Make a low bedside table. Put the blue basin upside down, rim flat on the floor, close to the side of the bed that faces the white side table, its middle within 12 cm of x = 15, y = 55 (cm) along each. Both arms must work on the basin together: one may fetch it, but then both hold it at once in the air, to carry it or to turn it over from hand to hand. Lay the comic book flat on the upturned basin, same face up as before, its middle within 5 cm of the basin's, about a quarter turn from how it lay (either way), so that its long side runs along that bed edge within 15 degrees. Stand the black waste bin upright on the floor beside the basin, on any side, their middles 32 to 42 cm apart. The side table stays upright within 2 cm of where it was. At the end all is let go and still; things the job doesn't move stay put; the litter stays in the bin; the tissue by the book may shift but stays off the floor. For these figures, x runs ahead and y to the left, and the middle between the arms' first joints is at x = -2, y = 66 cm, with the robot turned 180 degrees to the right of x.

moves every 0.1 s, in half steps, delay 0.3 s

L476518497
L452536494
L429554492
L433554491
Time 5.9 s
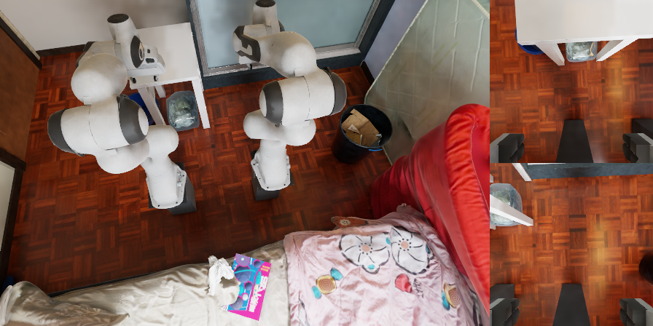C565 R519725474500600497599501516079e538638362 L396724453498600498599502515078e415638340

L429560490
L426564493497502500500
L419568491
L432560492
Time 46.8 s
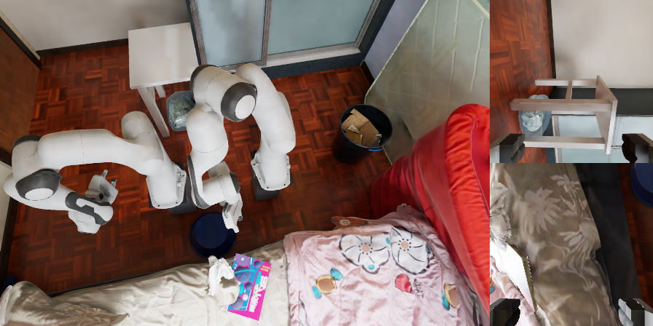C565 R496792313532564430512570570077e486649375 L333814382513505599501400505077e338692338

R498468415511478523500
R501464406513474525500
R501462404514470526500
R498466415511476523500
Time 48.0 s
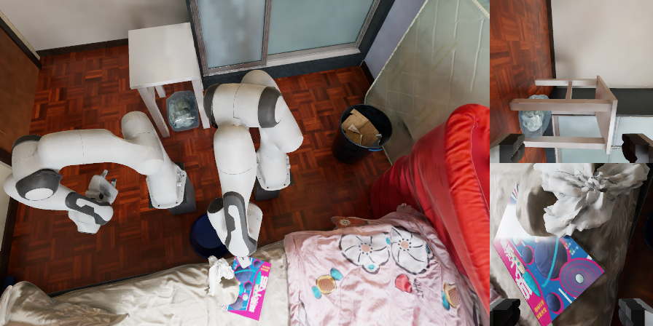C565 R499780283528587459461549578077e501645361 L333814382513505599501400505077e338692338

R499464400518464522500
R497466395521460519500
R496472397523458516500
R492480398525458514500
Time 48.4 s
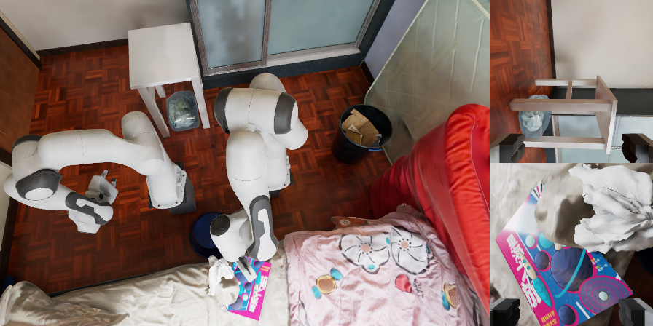C565 R500777272522593471444537574077e509645356 L333814382513505599501400505077e338692338

R486494399527458511500
R483508399529458510500
R480520396530456508500
R480528393530456508500e465592401
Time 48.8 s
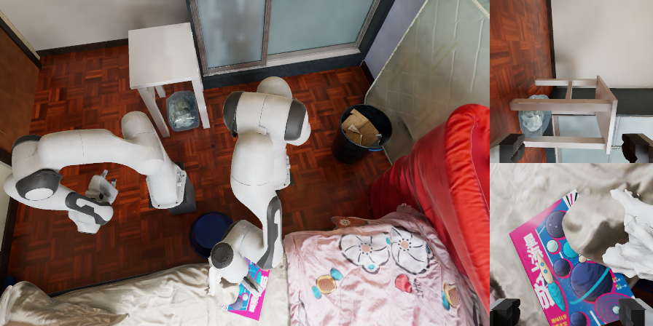C565 R500770261520597487427523564077e514646352 L333814382513505599501400505077e338692338

R481530413523468507500e468580420
R481528416519472506500
R483526423519474506500
R485518427519474506500
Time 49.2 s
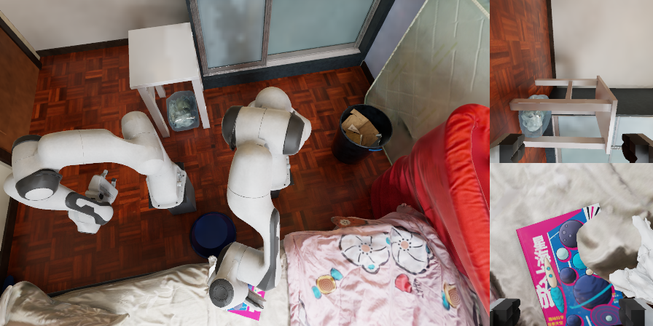C565 R499769252518598507414512550077e513651344 L333814382513505599501400505077e338692338

R488516435513478506500
R490516440509478505500
R489518447509480505500
R488516451509480505500e484562458
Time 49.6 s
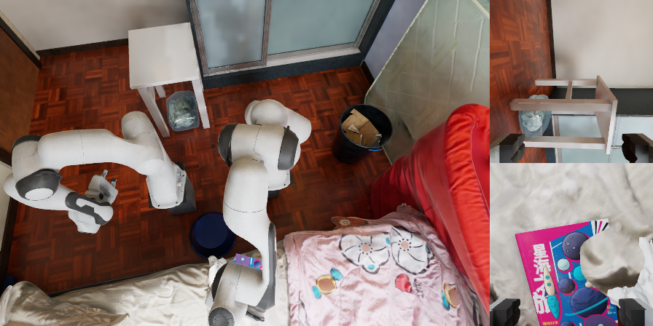C565 R498770245515597518409507541077e511659337 L333814382513505599501400505077e338692338

R486516453509482505500e482562460
R488516451509484505500
R485516454507484504500
R484516456507484504500
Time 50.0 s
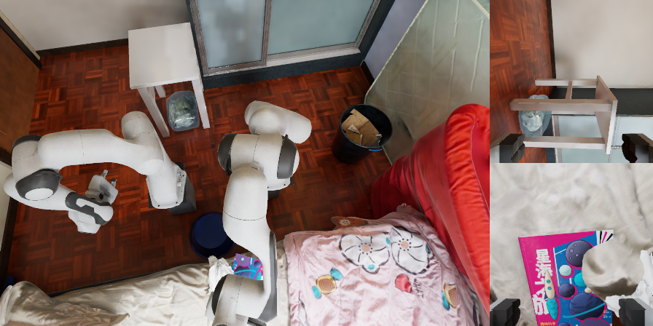C565 R498770241512596524406504534077e510664333 L333814382513505599501400505077e338692338

R484516461504488504500
R488516465502490504500
R491516471499492504500
R493516475499494504500
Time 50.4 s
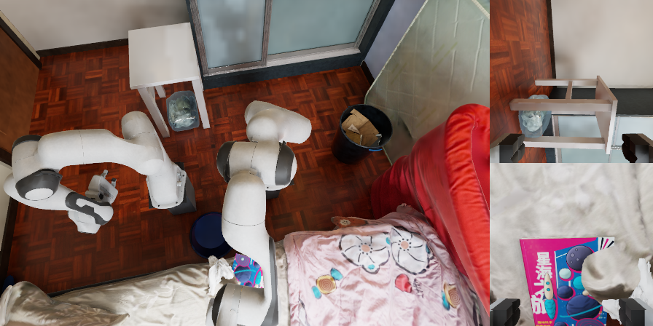C565 R498770238511595529404502528077e509668330 L333814382513505599501400505077e338692338

R492514476499494504500
R490514478499494504500
R492512479
R495508482
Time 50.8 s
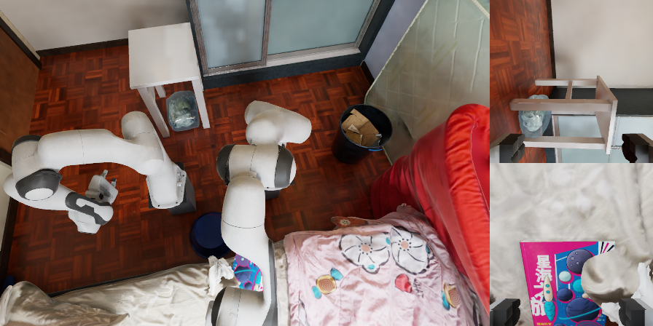C565 R497770237510595530404502527077e509670329 L333814382513505599501400505077e338692338

R495502488
R498496493
R499494499
R500494503
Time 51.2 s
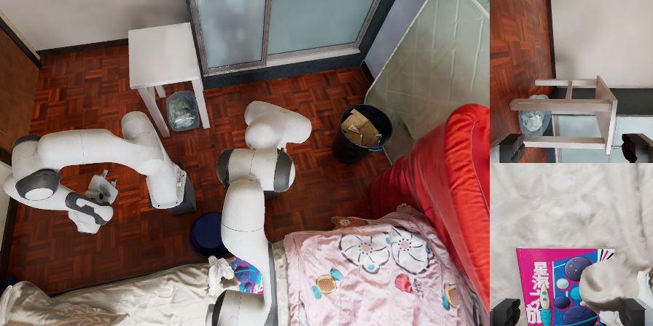C565 R497772235508595530403500525077e509673327 L333814382513505599501400505077e338692338

R502496504
R502496504
R500496506
R500498506
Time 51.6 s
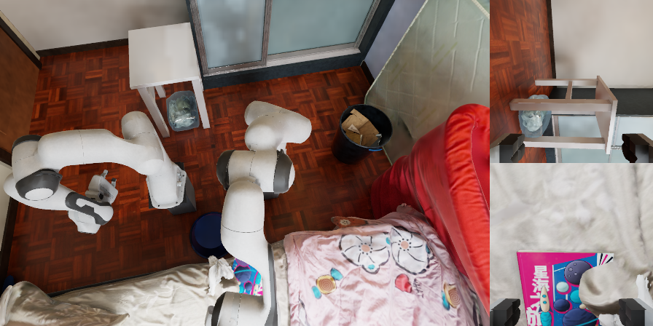C565 R496772234508595530403500525077e509674327 L333814382513505599501400505077e338692338

R500498506
R500498506
R500498506
R500498506
R500498506
R500496506
R499496504
R500496503
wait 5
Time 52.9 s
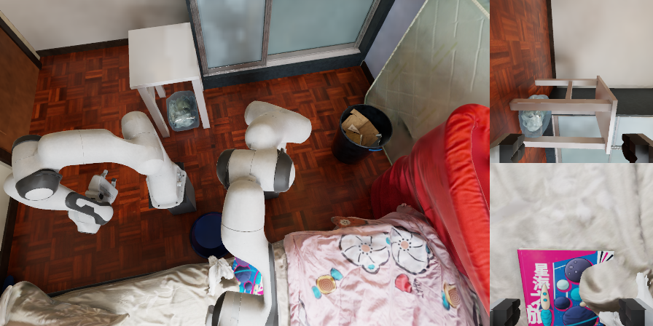C565 R497772234508595530403500525077e509673327 L333814382513505599501400505077e338692338

R493526481486502504500
R488550460475502507500
R488556460474502508500
R488570457471502509500
R486580450468504509500
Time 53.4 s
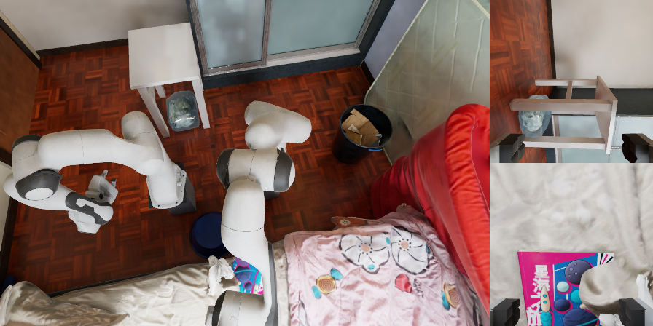C565 R496773233507596527403501525077e509673327 L333814382513505599501400505077e338692338

R489570455474504508500
R491574462478504507500e481544483
R493576466481504507500e479550481
R497574473486506504500
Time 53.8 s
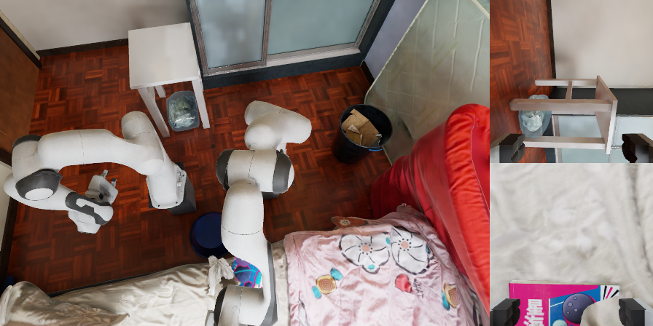C565 R494780227503599511403501524077e508674327 L333814382513505599501400505077e338692338

R500574482490506499500
R501560487494506497500
R501546487497504497500
R504530501
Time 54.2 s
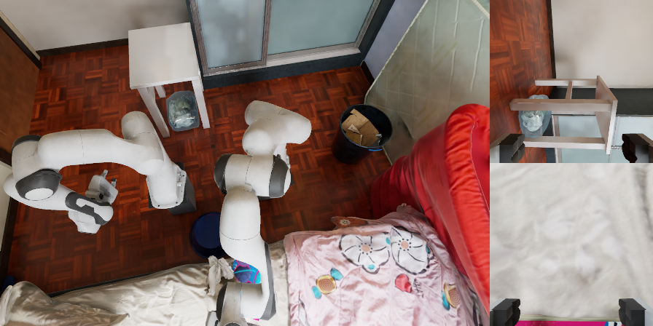C565 R493790224499600502403499524077e506678325 L333814382513505599501400505077e338692338

R506520514
R516514528497502500500
R522510539499500499500
R534506552500494500500
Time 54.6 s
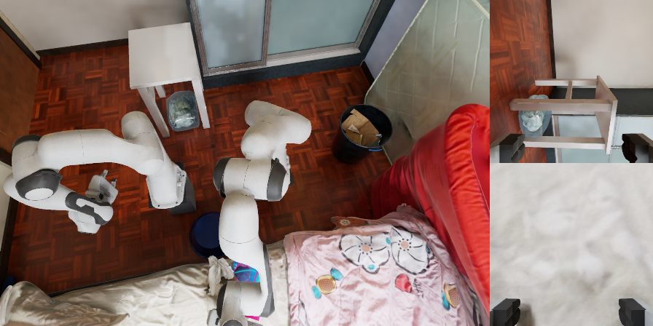C565 R494795225500600501403500524077e505681324 L333814382513505599501400505077e338692338

R543506560501488499500
R549506563501486499500
R550506564503482500500
R547506564503482500500
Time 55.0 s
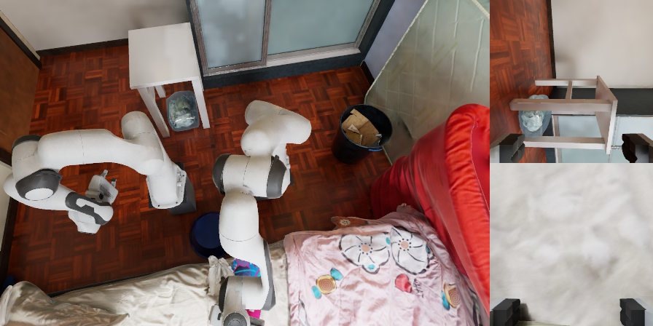C565 R496796228500600499402500522077e505678326 L333814382513505599501400505077e338692338

R546506563503480500500e496466523
R540506557503482497500e495472520
R534506552503486497500
R523506540503490497500
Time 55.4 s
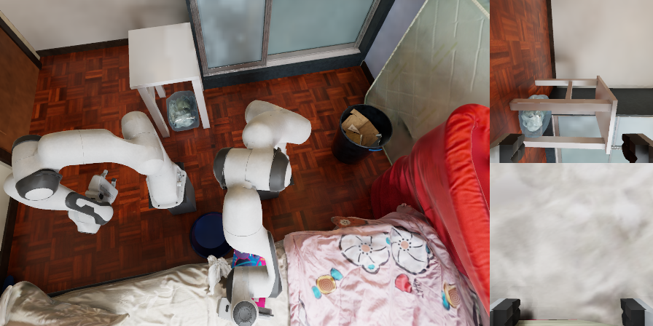C565 R502796236499600499401499514077e506673328 L333814382513505599501400505077e338692338

R517506529501492499500
R509506519
R506506511
R500464508
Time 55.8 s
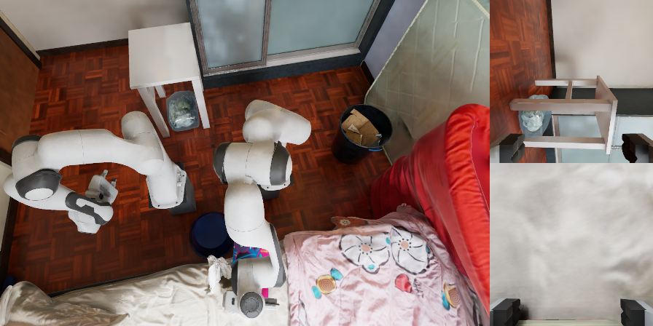C565 R507796242500600500400500507077e507669330 L333814382513505599501400505077e338692338

R496420510501498496500
R487400545504496487500
R477392579507496480500
R473410602509496475500
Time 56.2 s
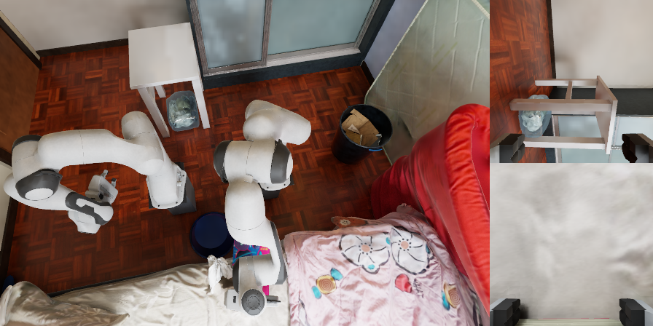C565 R508795243500600500400500505077e506667332 L333814382513505599501400505077e338692338

R473430608507498474500
R480446603507498474500
R492464571505500480500
R496464567505500480500
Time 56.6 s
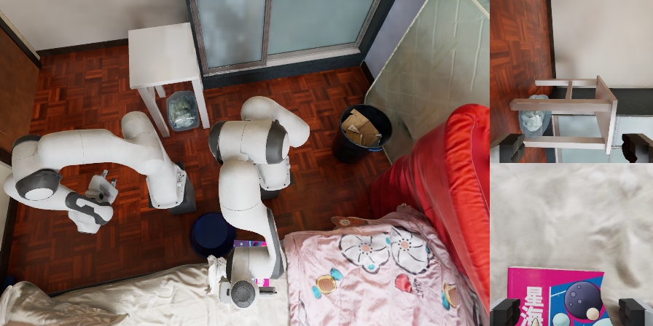C565 R504781252508600502400508501077e504657342 L333814382513505599501400505077e338692338

R498462565505498480500
R495456568504498477500
R493458556503500481500
R491460549502500483500
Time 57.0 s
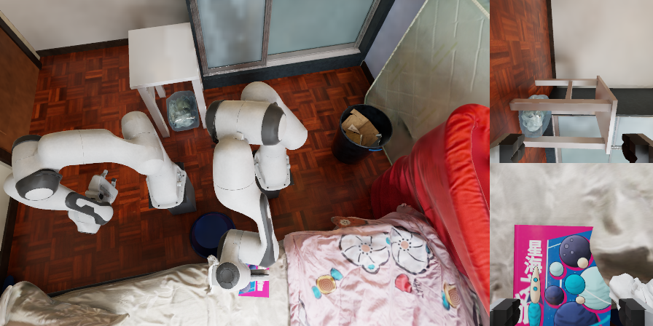C565 R501776265517598505401517500077e502650352 L333814382513505599501400505077e338692338

R495464538502500486500e509476541
R500466533501500487500
R501470525499502486500
R501472520498502487500
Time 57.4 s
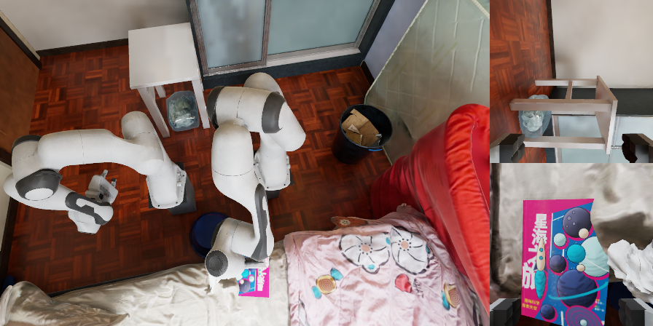C565 R499772275524597509403524498077e503646359 L333814382513505599501400505077e338692338

R501474514499502489500
R503478506500502492500
R506478503500502492500
R506476503498502490500
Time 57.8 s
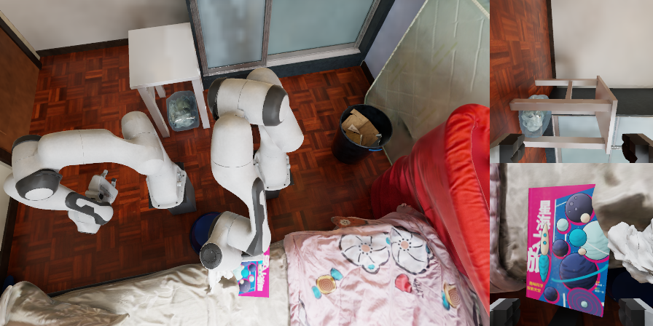C565 R498770280528595510404528498077e503643363 L333814382513505599501400505077e338692338

R504476504498502490500
R502476504498502490500
R503478500497502492500
R505480494495502493500
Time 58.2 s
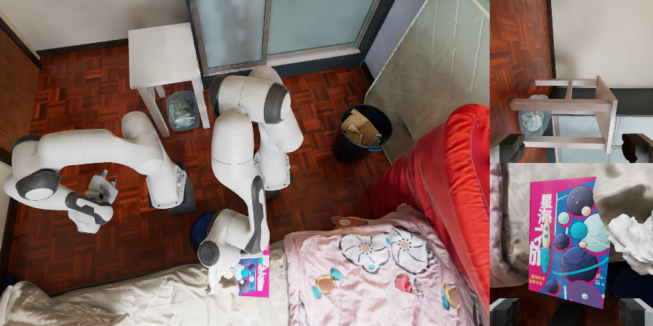C565 R498769283530595511405530498077e504642365 L333814382513505599501400505077e338692338

R507482490497502494500
R508482488497502494500
R506482487497504494500
R505482488497504494500
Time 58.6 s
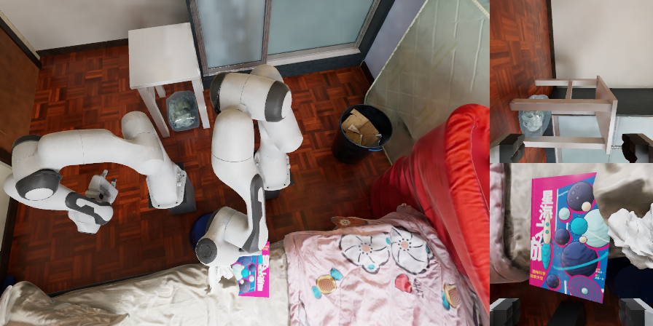C565 R497768285531594511405531497077e505642366 L333814382513505599501400505077e338692338

R504484490497502494500
R501488493
R498492493
R498498493
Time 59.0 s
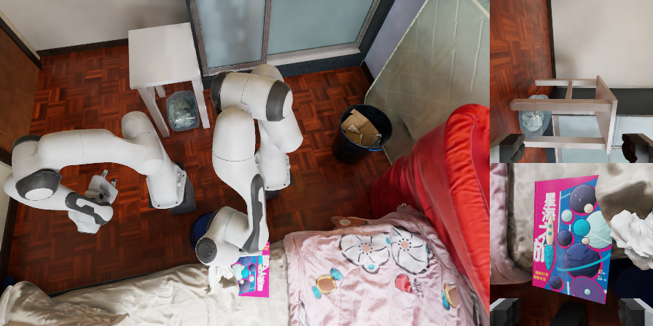C565 R498767284532594510405532498077e505641366 L333814382513505599501400505077e338692338

R500500494
R501502496
R500504497
R500504497
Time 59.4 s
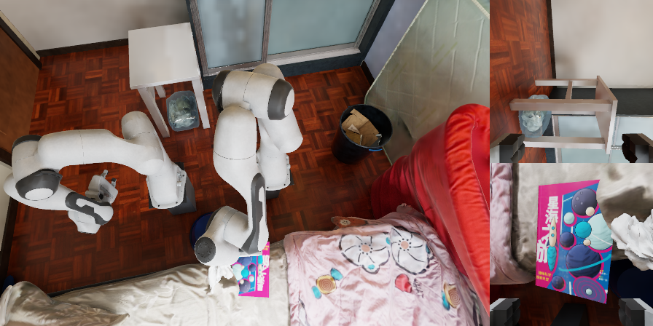C565 R498765283533594510406533498077e506641367 L333814382513505599501400505077e338692338

R500504497
R500504497
R500504497
R500504497
R500504497
R501504499
R501504499
R501504499
R500504497
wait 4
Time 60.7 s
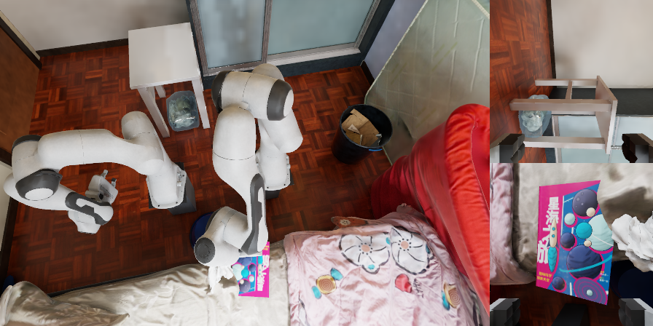C565 R498766283534594510406534498077e506641366 L333814382513505599501400505077e338692338

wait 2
R499502504501502499500e499500499
R495512514505504488500e488506495
R492526527509510475500e475514489
R489540539512514457500e458526481
R487552545511520443500e440540471
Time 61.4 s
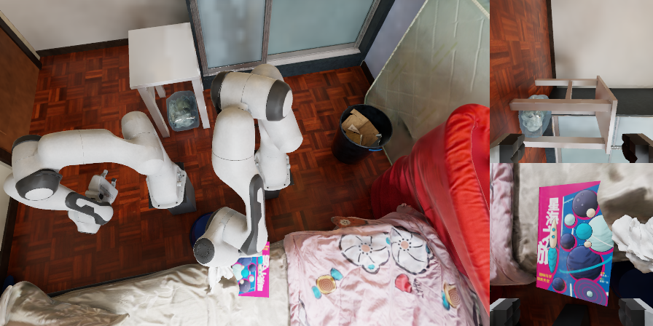C565 R498766283534593510406535498077e505642366 L333814382513505599501400505077e338692338

R488560543508526432500e430552461
R489564536502530423500e424562456
R487562529495534422500e424570450
R478558518488538427500e429576447
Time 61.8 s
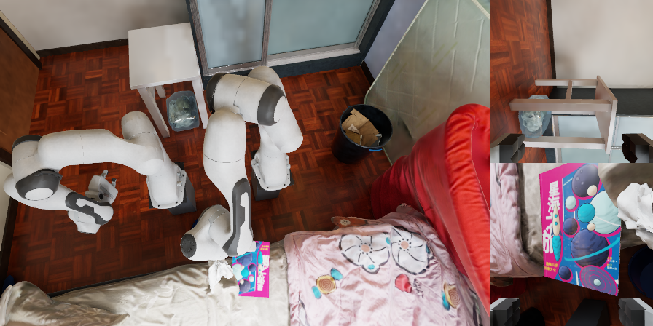C565 R497770290554583511416554507077e500644365 L333814382513505599501400505077e338692338

R468552506481542434500e438576447
R456544498477544445500e448574450
R449538494474542457500e459568453
R447530490474536469500e470558459
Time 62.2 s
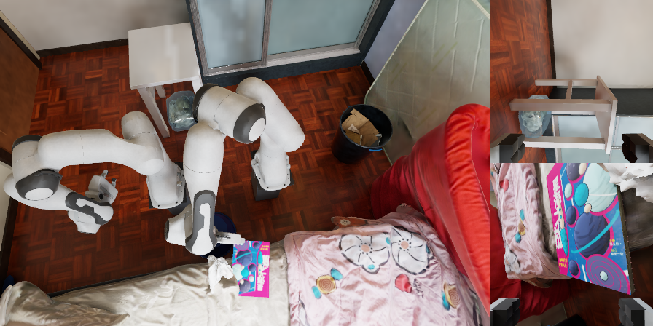C565 R494778297584554494447583517077e489653359 L333814382513505599501400505077e338692338

R453522490478530480500e483546465
R465514488485520489500e492530474
R484506488493510496500e502516480
R497500489
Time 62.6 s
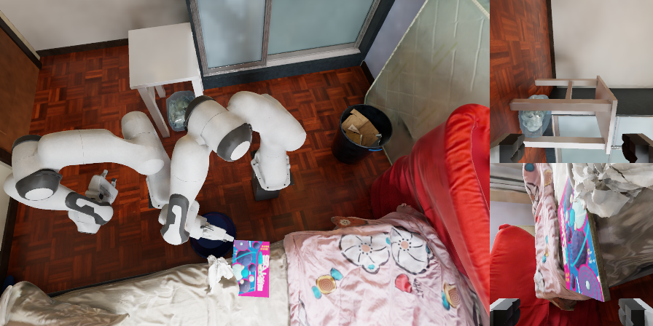C565 R486784298590530468473595513077e482663354 L333814382513505599501400505077e338692338

R502496489
R504494490
R504496493
R503496497
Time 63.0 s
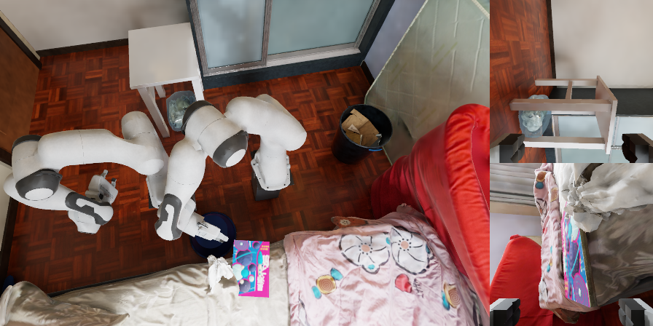C565 R483786297588525460477597510077e480666352 L333814382513505599501400505077e338692338

hold
hold
R499496501
R499496501
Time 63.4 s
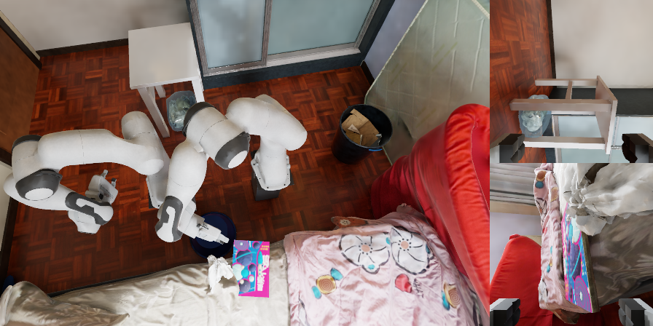C565 R483786296588525461477597510077e481666351 L333814382513505599501400505077e338692338

R500496500
R500496500
R500496500
R500496500
R500496500
R500496500
R500496500
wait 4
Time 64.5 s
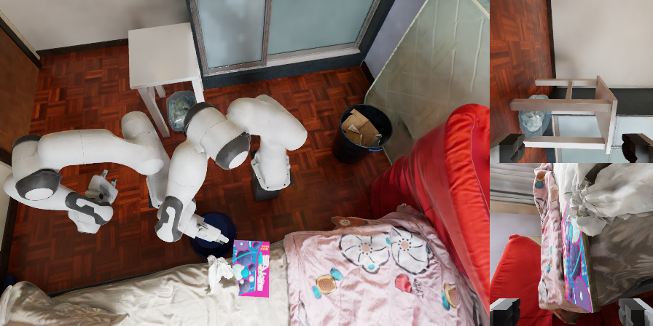C565 R483785296588525461477597510077e481666351 L333814382513505599501400505077e338692338

hold
R517520499495500485500
R530538497490500472500
R544556493487500467494
R550572489484500467494
R552570485486500474500
R551560482488500481500
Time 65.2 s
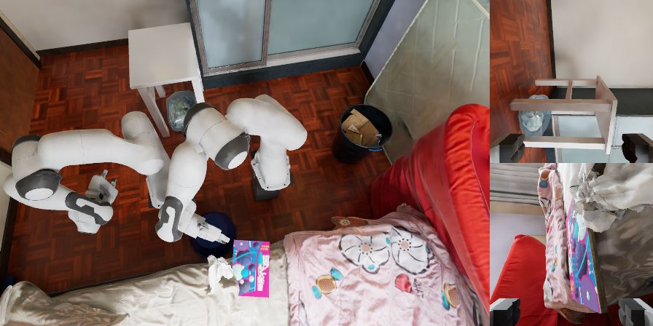C565 R486785296590519461483598509075e480668351 L333814382513505599501400505077e338692338

R543542482489500488500
R535524483491500495500
R521516486493500499500
R514512488
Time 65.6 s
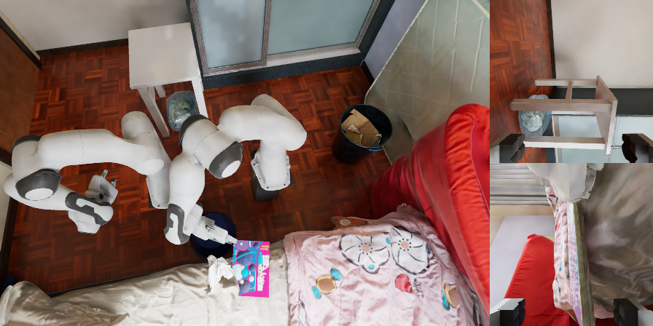C565 R494792295591506460496600505069e476677348 L333814382513505599501400505077e338692338

R510514492494500500460
R507516495496500502460
R506516497496500502460
R506516497496500502466
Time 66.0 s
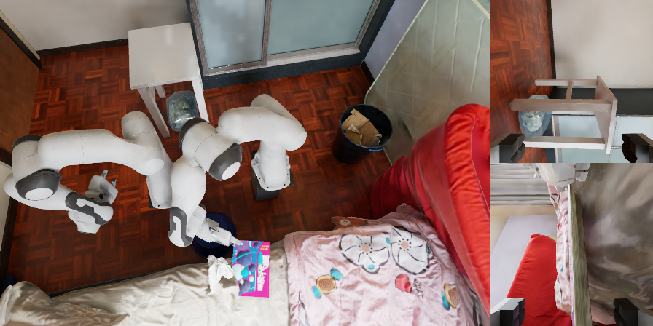C565 R498793294591503460498600503062e475678347 L333814382513505599501400505077e338692338

R506516497496500502488
R506516497496500502490
R506516497497500500490
R506516497499500501490
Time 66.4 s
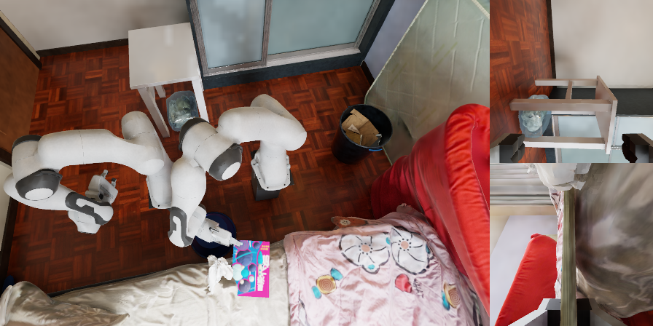C565 R498793294591503460498600503010e475678347 L333814382513505599501400505077e338692338

R526494502
R546474509
R547432513
R543394518
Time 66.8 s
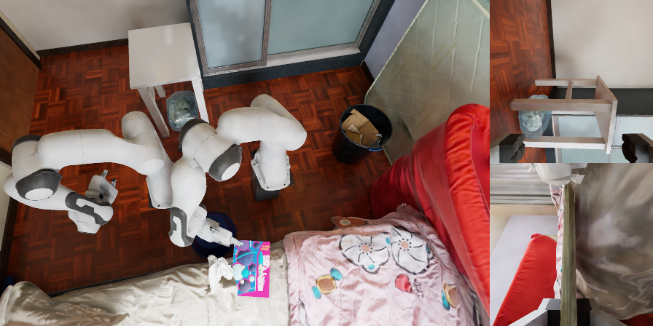C565 R498793294591502459498600501010e475679347 L333814382513505599501400505077e338692338

R514354518503504511490
R487326515505512515490
R481354515506512514490
R464364522509524517490
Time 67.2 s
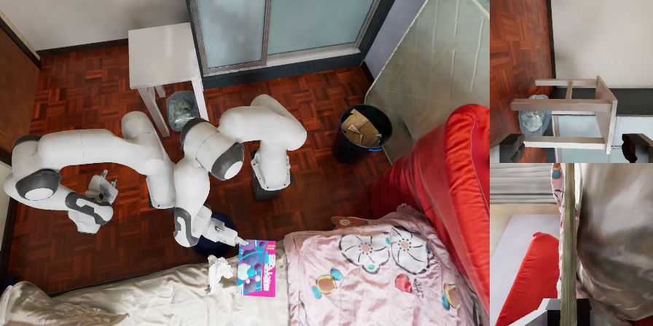C565 R504790294591501460499600501010e478675347 L333814382513505599501400505077e338692338

R452376529511534518490
R453404549511546512490
R460424569508552510490
R473450586504554504490
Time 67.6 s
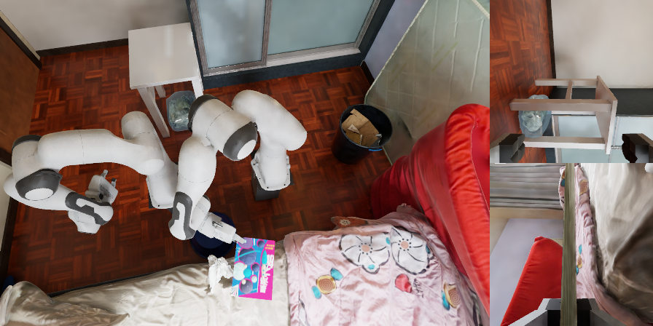C565 R500772293588509454492600504010e487658355 L333814382513505599501400505077e338692338

R485470597501556501490
R492480601499556501490
R494484599497556500490
R494482597496556502490
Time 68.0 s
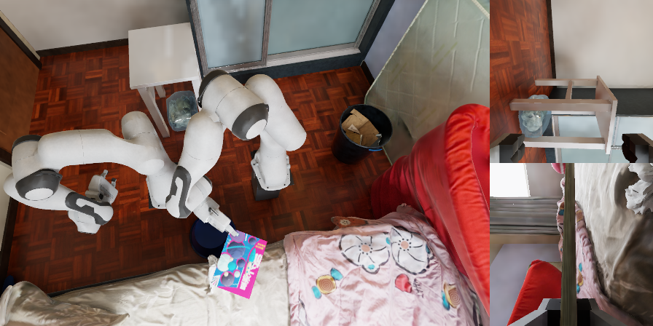C565 R493764300574515434489599511010e494647365 L333814382513505599501400505077e338692338

R491478594496556502490
R489476590494556503490
R489476590494554503490
R487486583494554503490
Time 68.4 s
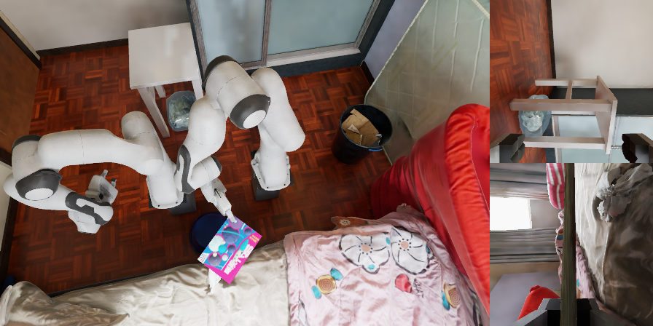C565 R491767314553515416494599514010e495644372 L333814382513505599501400505077e338692338

R485496573494552503490
R482518556492548503490
R480538544492544503490
R484536526490532502490
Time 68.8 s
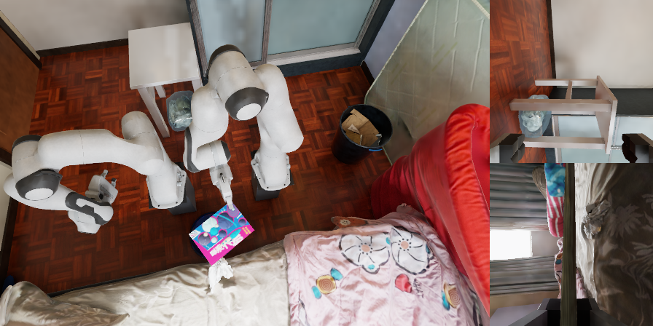C565 R488769327528516405498599516010e495642378 L333814382513505599501400505077e338692338

R484556515490524502490
R481570507489522501490
R473580500489522501490
R469590496489522501490
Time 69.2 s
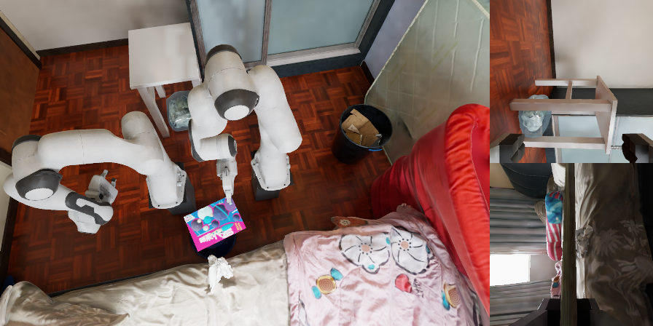C565 R486774333507517402499599517010e489646380 L333814382513505599501400505077e338692338

R471596493489520501490
R471598490489520501490
R477572490489514501490
R478570491489514501490
